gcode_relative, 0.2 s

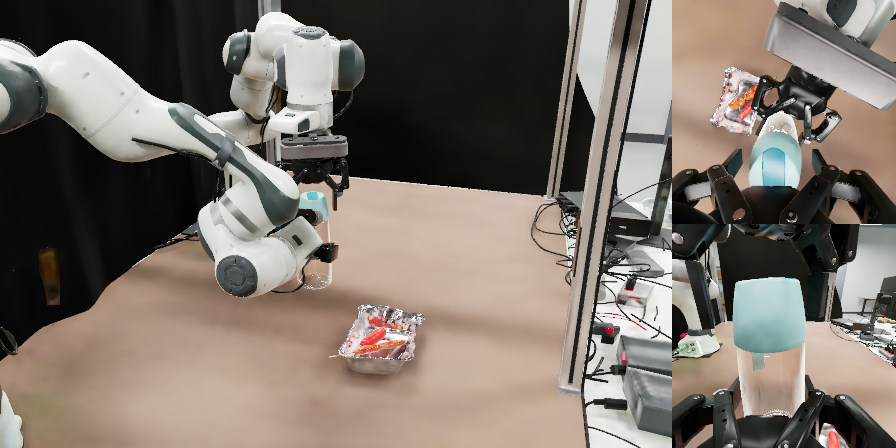R 438 -19 245, 2 97 -26, 100 -2 0, 72. L 439 -31 327, 0 -1 -100, -90 -44 0, 88. Camera 831 -1093 759, -28 88 -38, 95 31 0

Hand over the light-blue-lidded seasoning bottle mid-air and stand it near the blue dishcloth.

T1 G91 G1 X0.5 Y-1.4 Z0.0 A0.0 B0.0 C0.0 S31.8
T2 G91 G1 X-0.3 Y1.9 Z26.2 A0.0 B0.0 C0.0 S88.0
